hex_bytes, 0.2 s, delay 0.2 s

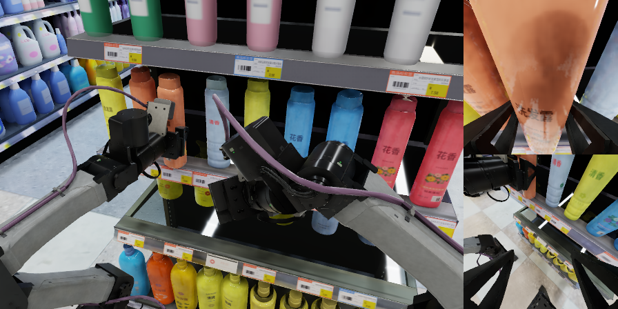R 16 387 470, -30 60 74, 91 -6 42, 84. L -142 392 716, 31 11 94, 95 2 -31, 58. Camera 765, 0 55 84, 100 0 0

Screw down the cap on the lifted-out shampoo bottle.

8008008008008008000DC7DE7FB836800800800CD8
